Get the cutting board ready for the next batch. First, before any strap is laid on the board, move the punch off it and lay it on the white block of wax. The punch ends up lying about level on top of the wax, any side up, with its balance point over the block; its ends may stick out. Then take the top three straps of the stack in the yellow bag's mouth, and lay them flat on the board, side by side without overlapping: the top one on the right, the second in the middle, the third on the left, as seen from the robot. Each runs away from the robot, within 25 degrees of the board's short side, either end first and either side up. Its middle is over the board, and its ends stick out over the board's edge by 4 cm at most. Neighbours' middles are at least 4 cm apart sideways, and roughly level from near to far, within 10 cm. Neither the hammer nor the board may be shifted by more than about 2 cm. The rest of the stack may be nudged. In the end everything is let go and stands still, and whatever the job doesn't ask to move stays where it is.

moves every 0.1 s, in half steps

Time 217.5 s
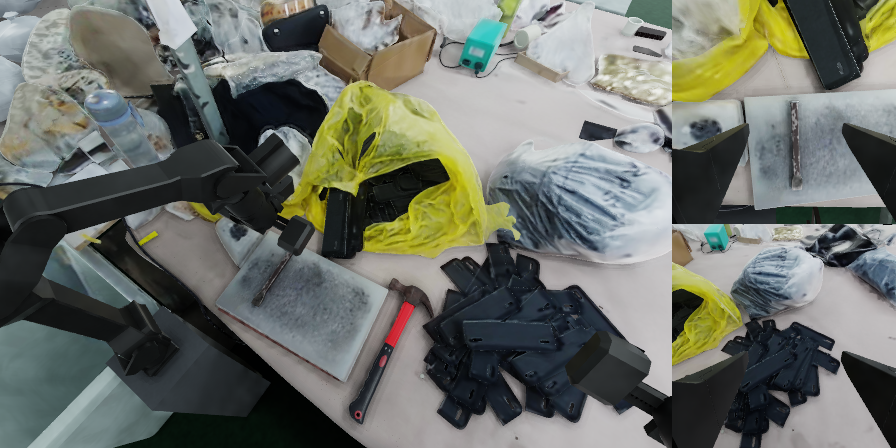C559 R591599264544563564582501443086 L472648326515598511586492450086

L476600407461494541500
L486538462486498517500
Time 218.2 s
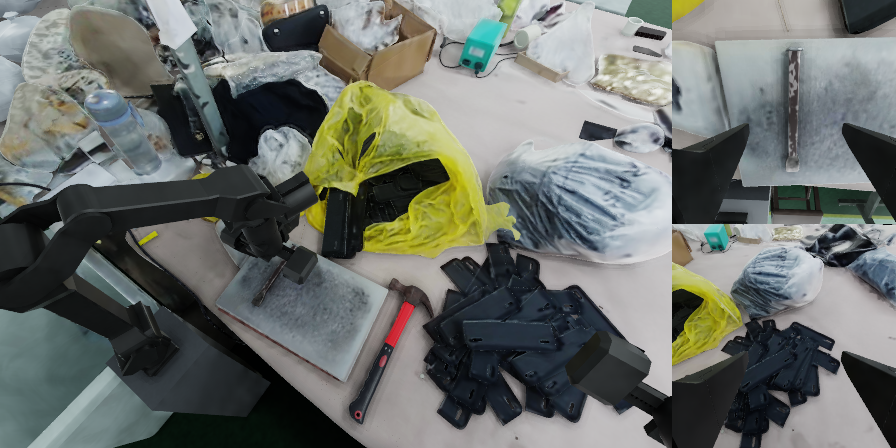C559 R591599264544563564582501443086 L470657318503600500588498452079

L499524498500500500477
L499524498500500500491
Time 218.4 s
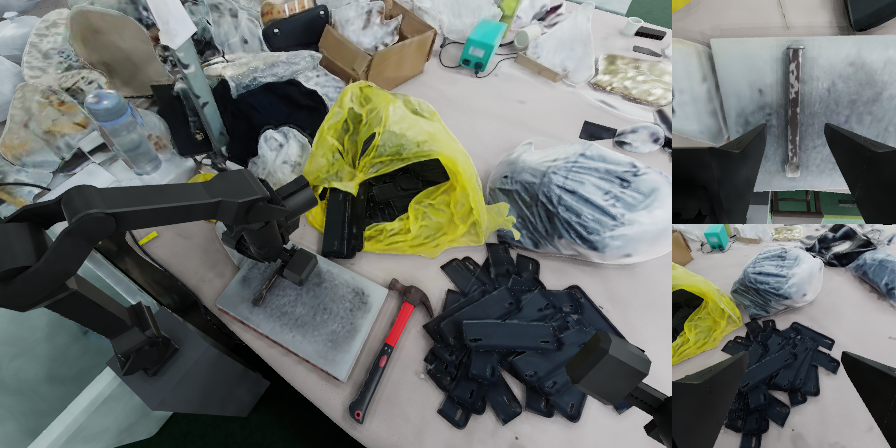C559 R591599264544563564582501443086 L470659318503600500588498452053

L499522498500500500487
L499526498500498500474
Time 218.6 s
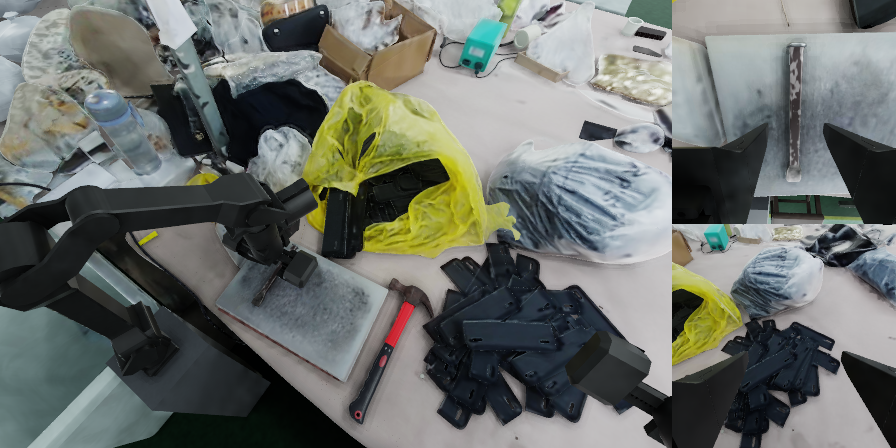C559 R591599264544563564582501443086 L470661318503600500588498452040

L500522497500498500490
L502516499
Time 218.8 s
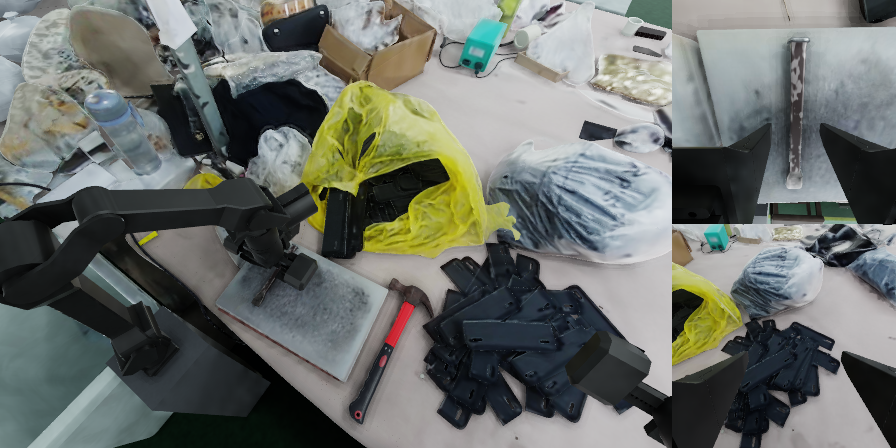C559 R591599264544563564582501443086 L470664317503600500588498452041

L500514500500500500486
L500510500500500500462
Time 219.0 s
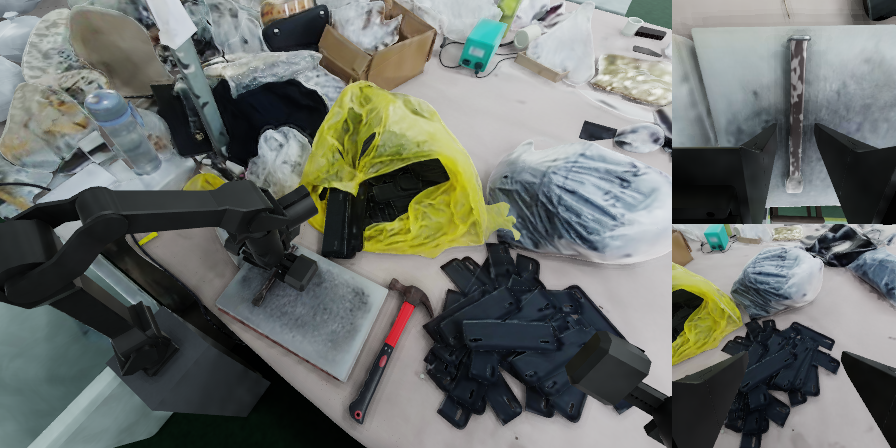C559 R591599264544563564582501443086 L470665317503600500588498452023

L501504502500500500467
L500500500500500500488
